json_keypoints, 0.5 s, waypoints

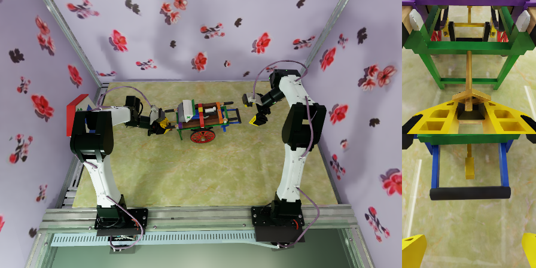R 434 -237 105, -5 58 -81, 100 9 0, 93. L 396 145 66, 8 -90 -44, -100 -9 1, 20. Camera -106 -5 847, 50 -1 -86, -1 -100 0
{"right": {"points": [440.1, -307.2, 202.3, 378.3, -241.9, 104.9, 490.5, -232.3, 105.3]}, "left": {"points": [386.5, 252.1, 117.9, 376.3, 142.7, 65.7, 415.7, 146.3, 65.5]}}

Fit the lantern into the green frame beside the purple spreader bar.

{"right": {"points": [439.9, -307.2, 202.4, 377.6, -242.0, 105.0, 490.7, -232.2, 105.3]}, "left": {"points": [388.9, 245.3, 113.0, 389.0, 136.8, 60.7, 408.9, 138.6, 60.9]}}
